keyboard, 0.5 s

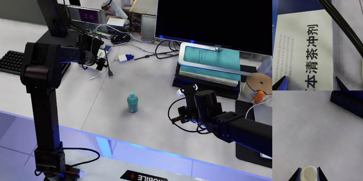R 186 659 402, -26 71 65, 93 0 37, 20. L -211 702 714, 7 77 63, 92 20 -35, 56. Camera 725, 0 80 60, 100 0 0

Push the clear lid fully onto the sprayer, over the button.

R> a1 r12 x20 L> d1 x1
